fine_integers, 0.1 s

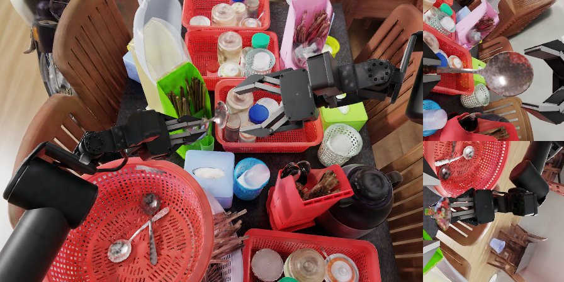R 431 -113 407, 30 85 -44, 92 -15 36, 64. L 477 -37 310, 15 -92 -37, -93 -1 -37, 12. Camera 142 35 880, 46 -14 -88, -30 -95 0
43062,-11287,40697,-16092,-17186,-13533,6365,47743,-3657,30984,13727,-17518,13307,1229

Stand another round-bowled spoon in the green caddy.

43333,-10485,40165,-16019,-17214,-13495,6410,47768,-3653,30998,13724,-17520,13301,0
